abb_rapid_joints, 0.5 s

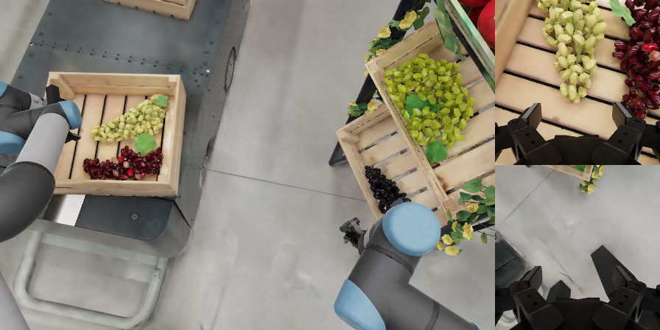R joints -202 -115 115 -90 -91 19, 341 -251 922, 1 -2 -100, -66 -75 1, 85. L joints -152 -41 78 -127 -115 90, 638 614 597, 20 -38 -91, -89 -46 0, 85. Camera 168 -42 1788, 35 7 -93, 20 -98 0
T_ROB_R: MoveAbsJ [-202.3,-115.1,114.8,-90.5,-90.9,19.0], vmax, fine, tool0;
T_ROB_R: g_MoveTo 84.9;
T_ROB_L: MoveAbsJ [-152.4,-41.0,78.4,-127.5,-115.1,89.9], vmax, fine, tool0;
T_ROB_L: g_MoveTo 84.9;

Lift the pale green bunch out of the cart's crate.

T_ROB_R: MoveAbsJ [-189.4,-105.0,109.6,-95.6,-91.7,43.9], vmax, fine, tool0;
